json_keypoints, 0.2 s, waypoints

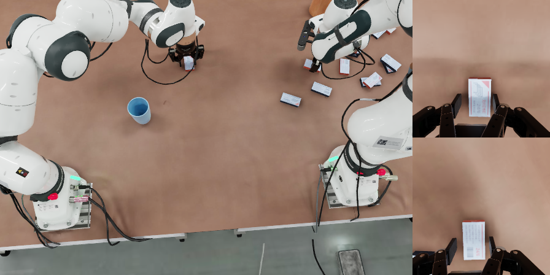R 429 -485 22, 0 -1 -100, 90 -43 0, 58. L 482 36 16, -1 0 -100, 5 -100 0, 58. Camera -277 4 1184, 34 -2 -94, -8 -100 -1
{"right": {"points": [429.5, -483.4, 141.5, 393.8, -467.8, 21.5, 464.4, -501.5, 21.6]}, "left": {"points": [483.1, 36.5, 135.8, 483.8, -3.1, 16.0, 479.8, 75.2, 15.7]}}

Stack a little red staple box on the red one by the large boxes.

{"right": {"points": [431.4, -482.1, 136.5, 396.1, -465.7, 16.4, 466.5, -499.6, 16.5]}, "left": {"points": [485.9, 32.8, 135.8, 487.3, -6.2, 15.9, 483.4, 71.2, 15.7]}}
